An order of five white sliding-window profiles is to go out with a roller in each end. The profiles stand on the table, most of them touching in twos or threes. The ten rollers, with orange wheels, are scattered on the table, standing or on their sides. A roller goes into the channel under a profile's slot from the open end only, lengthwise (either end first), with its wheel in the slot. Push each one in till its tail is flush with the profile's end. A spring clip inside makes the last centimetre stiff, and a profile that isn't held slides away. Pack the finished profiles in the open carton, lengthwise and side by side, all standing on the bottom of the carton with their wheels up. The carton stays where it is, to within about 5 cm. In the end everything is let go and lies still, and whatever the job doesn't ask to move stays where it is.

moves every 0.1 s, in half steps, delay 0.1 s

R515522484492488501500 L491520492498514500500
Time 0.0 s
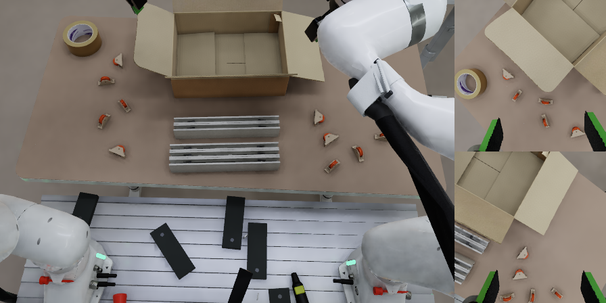C564 R555667407501592540585478548089e598627271 L441666427506596526576513436088e392623299

R530544469486476502500 L483540483494528499500
R529538473487482504500 L482536485494522497500
R525534472489482502500 L484530485496522499500
R524540468486476500500 L487534484496528501500
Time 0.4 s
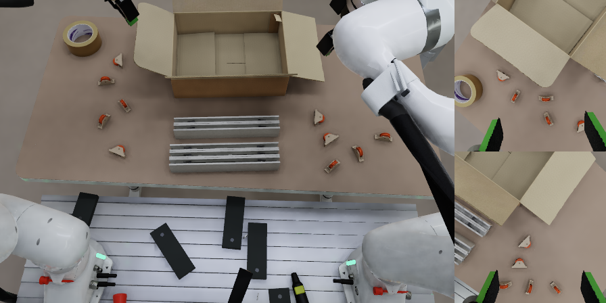C564 R560674403496595532578483560089e601627269 L438672424509597521565510425088e391623298

R527538472486482500500 L485534483494522499500
R529534474488482500500 L482534487496522499500
R526540466486474498500 L485536481496530501500
R525538472488480500500 L487534484494522499500
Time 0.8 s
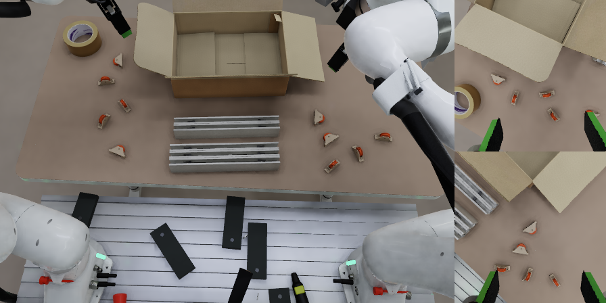C564 R565682397494598521567488573089e604628268 L435679421512598516550508414088e389623297

R527536474488482498500 L484532487496522499500
R526538468487476496500 L483534483496528501500
R527536474488482498500 L485534483496522501500
R528532480490484498500 L486528487496518501500
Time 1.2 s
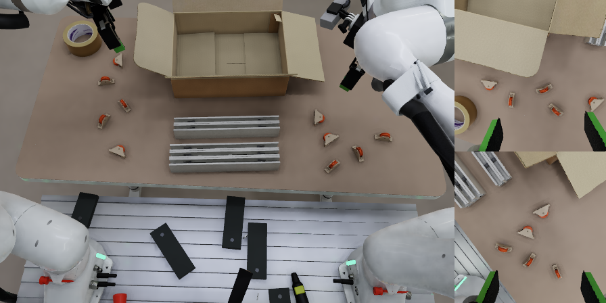C564 R571690391493599510555495583089e607628268 L431687418513599509533505406088e387623297

R522528477491482494500 L490524488496520501500
R522532475491484494500 L486530487496520501500
R517524485494488497500 L487522494498514500500
R510510491496494499500 L493518493498514502500
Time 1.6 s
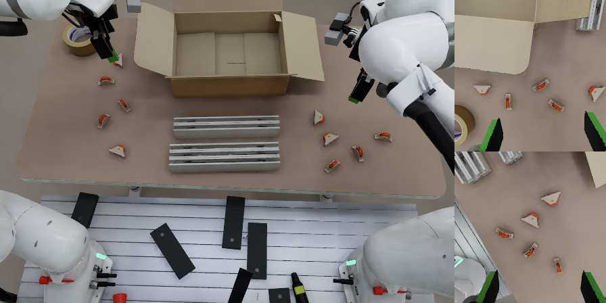C564 R575696387495600504546499589089e608628268 L428692416513599505521502402088e386623297

R504500499 L493516491498514502500
L491516492498510502500
L491512494500508502500
L495512495500510502500
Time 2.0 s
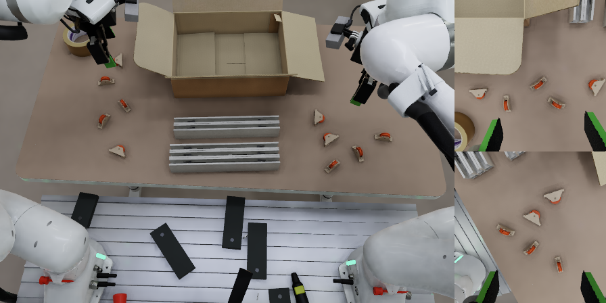C564 R576697386495600502544500590089e608629268 L427696414513599502512501401088e385623297

L495512495500510500500
L493512495498508500500
L494508497
hold
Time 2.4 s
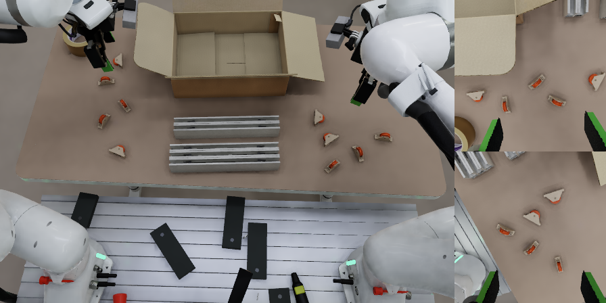C564 R576697386495600502544500590089e609628268 L425698413512599500506500400088e385623297

hold
hold
hold
R519522497501498504460 L495522503500512500460
R539544497503494507460 L491544507500524498460
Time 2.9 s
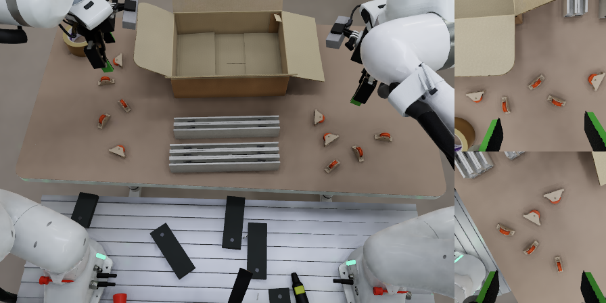C564 R576697386495600502544501590087e609629268 L425699413512599500504500400086e385623298

R549554496507494509460 L488556510500524498460
R545552496507494507460 L490552510501524496460
R543548495505494507466 L492548509501526496468
R545550496505494507476 L490548510501524496478
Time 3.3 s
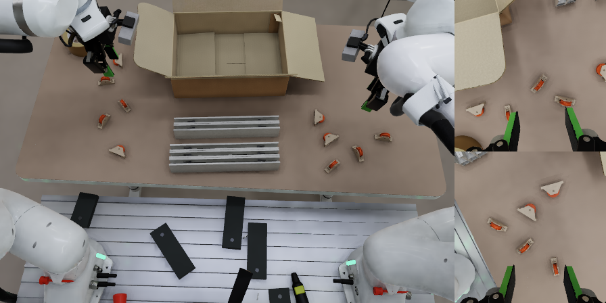C564 R585707385490599504539501592052e612631264 L423709414513599498486500401048e385623301

R547550496505494509485 L490550512500524498489
R546550494505494509495 L492548511500524498500
R545550498505494509500 L490548510500522498500
R545550498505494507500 L490550510501524496500
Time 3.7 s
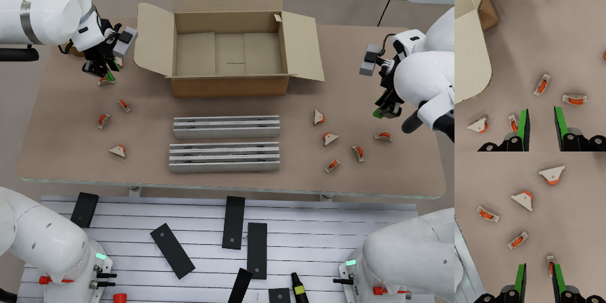C564 R595718384484599505535501594032e614632262 L421719416514599495468500405031e386623306

R545550496505494507500 L490550509499526496500
R545548498505494509500 L490550509498524498500
R545550500505494509500 L492550511498524498500
R547552498503494509500 L492550511500524498500
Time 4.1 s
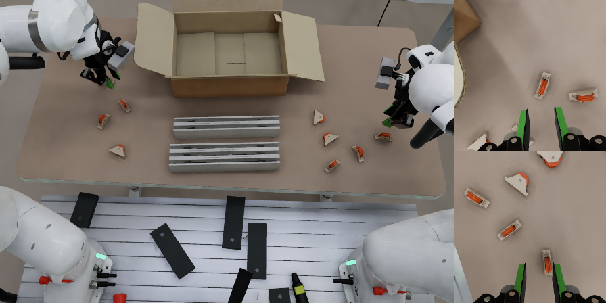C564 R604728383477597507531500595032e615632263 L418730417514599492451499413031e388623312

R545550498503494507500 L490548510501522496500
R541546497503496507500 L492544509500522498500
R535538500503496507500 L495536507498520498500
R529534499503496507500 L494530509498516498500
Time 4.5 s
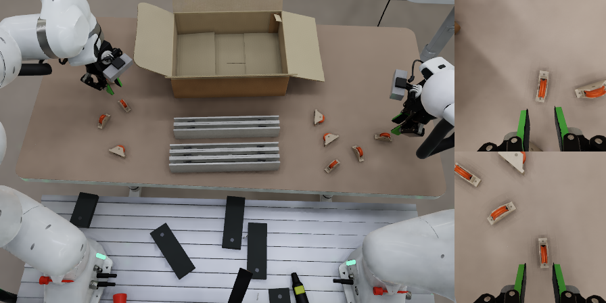C564 R613737383472596507527501596032e617631267 L417739419513598489437500422031e390623319

R522528502503496505500 L496524510500514498500
R512518500 L497516506500510498500
R508518501503498505500 L500514502500510498500
R506516501503498507500 L500514502498512498500
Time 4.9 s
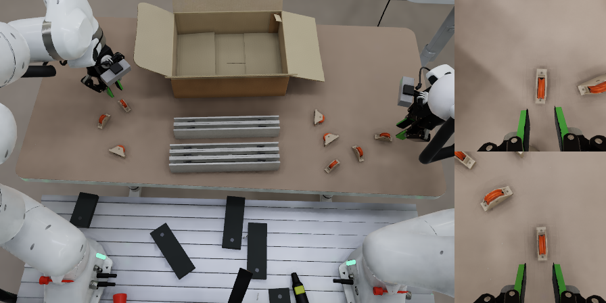C564 R617742382470595507524500597032e618630270 L416744420513598487430500428031e393624323

R506518501503498507500 L499514504500512500500
R504514503 L499512504500510500500
R502512502501498504500 L500510502500510500500
R504514501 L498510502498510498500
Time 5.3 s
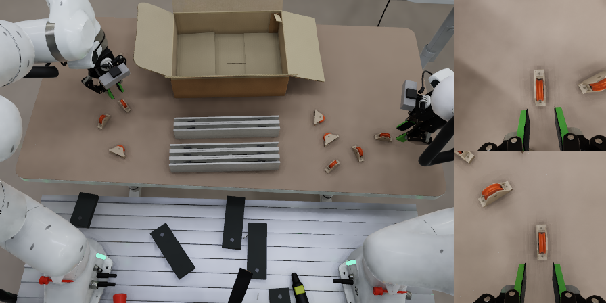C564 R618745382467594507523500597032e620629272 L416746420512598486425500434031e394624325

R506512503501498504500 L500510502498508498500
R501504504 L499504504
hold
hold
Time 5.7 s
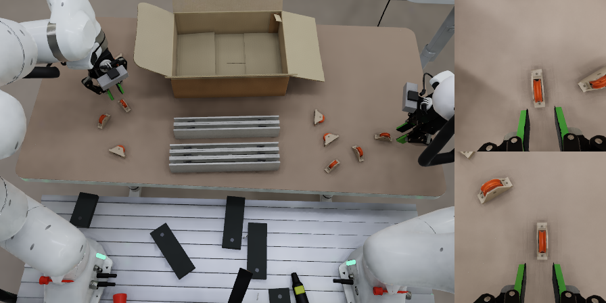C564 R619747382465593507521501598032e620629275 L415748420512598484422500438031e395624326

hold
hold
R491512503 L505524497
R485526506 L512546492
R482536509 L509550495
